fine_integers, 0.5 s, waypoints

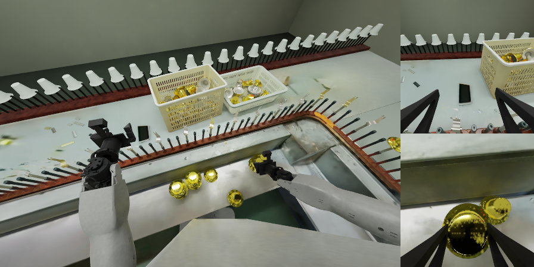R 422 -314 161, 64 12 -76, 18 -98 -1, 59. L 458 409 510, 94 23 -26, 24 -97 0, 89. Base. Head 0 58. Camera 160 61 944, 53 0 -85, 0 -100 0
42198,-31427,16051,-28714,-2605,-10599,5939,45807,40874,50957,-23675,-2856,-18077,8948,0,0,0,0,10136

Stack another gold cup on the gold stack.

48146,-38931,14410,-28776,-2525,-10567,3532,45804,40884,50947,-23666,-2853,-18068,8936,16,-5,-5,0,10137
